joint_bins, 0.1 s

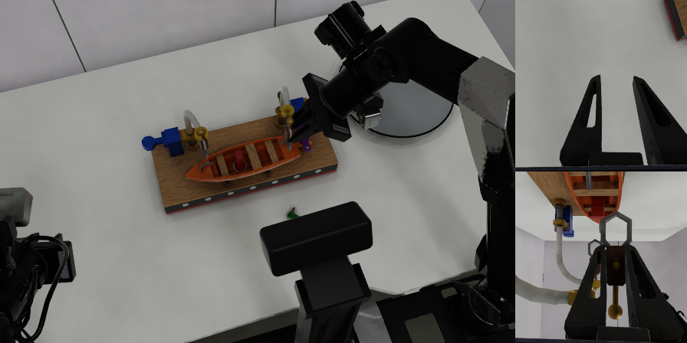R joints 25 114 -100 53 39 124, 308 -77 152, 0 69 -72, -100 1 1, 17. L joints -6 63 -57 38 -6 6, 224 303 185, 69 -17 -71, -23 -97 0, 29. Camera -105 101 902, 43 -13 -89, -28 -96 0

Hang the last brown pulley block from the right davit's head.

127 130 123 131 127 126 0 128 128 128 128 128 128 76
